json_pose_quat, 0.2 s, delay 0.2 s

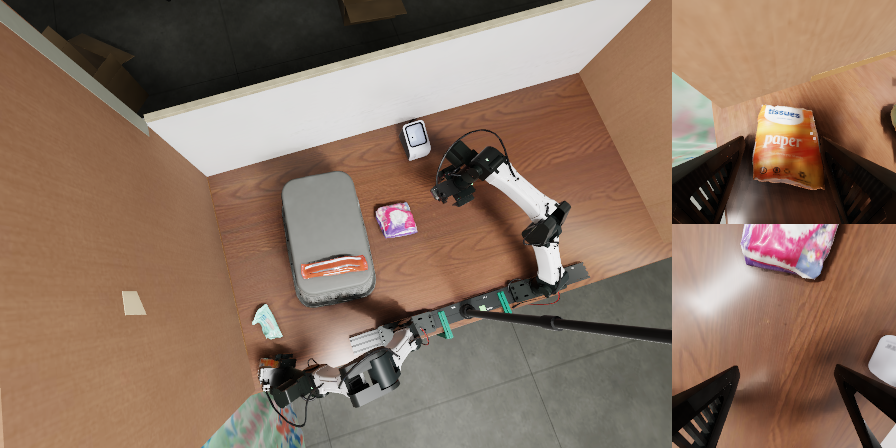R 410 -26 129, -3 14 -99, 98 21 0, 92. L 11 749 14, 29 69 -66, 92 -38 0, 78. Camera 183 463 1190, 21 -7 -97, -29 -96 0
{"right": {"position": [0.410, -0.026, 0.129], "rotation": [0.055, -0.627, -0.776, -0.047], "gripper": 0.092}, "left": {"position": [0.011, 0.749, 0.014], "rotation": [0.226, -0.757, -0.508, -0.342], "gripper": 0.078}}

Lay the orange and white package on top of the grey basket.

{"right": {"gripper": 0.093}, "left": {"position": [0.016, 0.757, 0.017], "rotation": [0.228, -0.758, -0.504, -0.345], "gripper": 0.064}}
